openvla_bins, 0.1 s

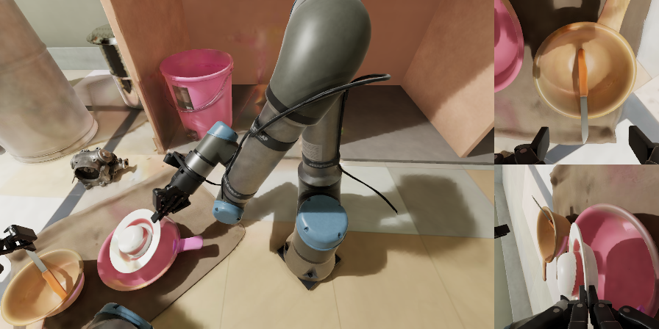R -253 149 633, -64 77 6, 46 32 83, 5. L -540 221 515, -18 52 84, -71 52 -48, 87. Camera 692, -3 -69 -72

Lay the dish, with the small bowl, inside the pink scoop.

127 135 136 128 128 128 0 128 128 128 128 128 128 255
